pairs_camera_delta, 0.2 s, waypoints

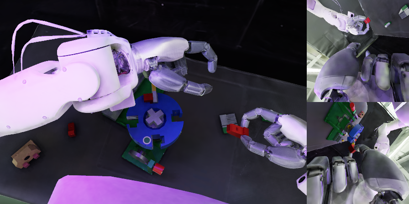R 193 65 556, -84 7 54, -26 82 -51, 14, tips -41 -82 196, -38 -103 196, -21 -75 99, -2 -79 92, 15 -87 82. L 102 -44 489, 77 50 40, 25 -81 53, 35, tips -48 75 198, -46 119 199, -20 75 102, 0 77 96, 19 83 84. Camera 796, 0 -40 -92

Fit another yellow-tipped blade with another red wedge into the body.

R: position x=-1 y=-13 z=-8 rotation rx=-0.2 ry=-1.1 rz=+1.6 grip=-14 index index_x=+0 index_y=+0 index_z=+0 little little_x=+0 little_y=+0 little_z=+0 | L: position x=+11 y=-2 z=-3 rotation rx=+0.3 ry=-0.9 rz=+1.4 grip=+2 thumb thumb_x=+0 thumb_y=+0 thumb_z=+0 index index_x=+0 index_y=-1 index_z=+0 middle middle_x=+0 middle_y=+0 middle_z=+0 ring ring_x=+0 ring_y=+0 ring_z=+0
